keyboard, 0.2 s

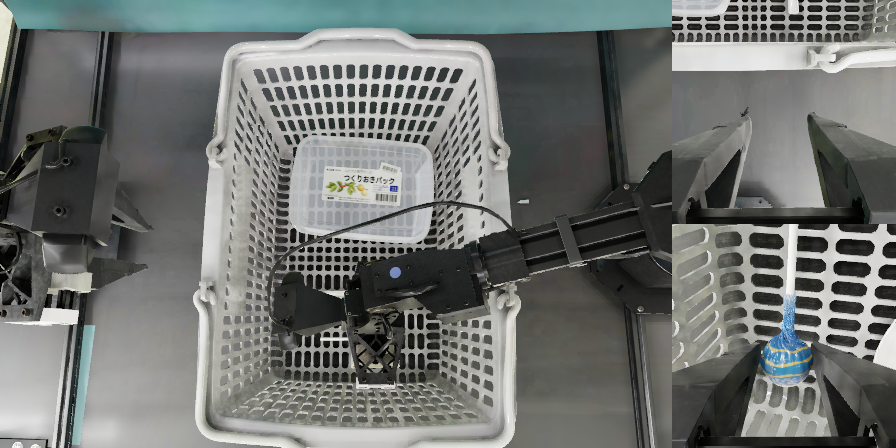R 27 708 10, -1 98 -21, 0 21 98, 24. L -202 459 92, 42 91 -1, -1 -1 -100, 32. Camera 795, -3 97 24, 100 3 0

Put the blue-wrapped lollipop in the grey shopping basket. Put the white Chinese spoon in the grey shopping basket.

R> a1 f7 x24
